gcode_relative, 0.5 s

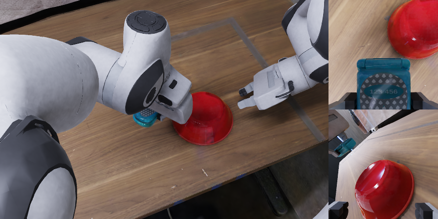R 460 -383 70, 21 83 -51, 65 -51 -57, 77. L 483 -134 134, 2 1 -100, -80 -59 -2, 52. Camera 22 29 883, 50 -22 -84, -40 -92 0

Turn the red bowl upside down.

T1 G91 G1 X-0.1 Y-2.5 Z5.1 A3.0 B-12.2 C6.4 S78.0
T2 G91 G1 X-11.4 Y-64.1 Z-0.2 A0.2 B-0.2 C-13.9 S49.9
